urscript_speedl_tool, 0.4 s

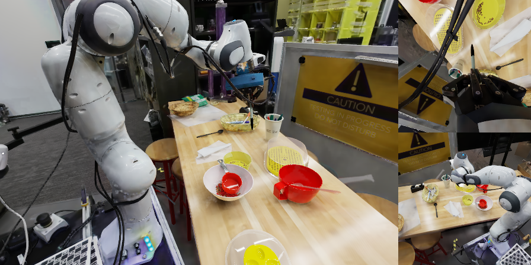R 211 307 827, 27 93 23, -92 18 35, 9. Camera 551, -3 47 88, 100 6 0

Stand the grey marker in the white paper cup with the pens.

speedl(in_tool([-0.175, -0.187, 0.002, -0.08, -0.79, 0.32]), a=5)
rq_move(255)
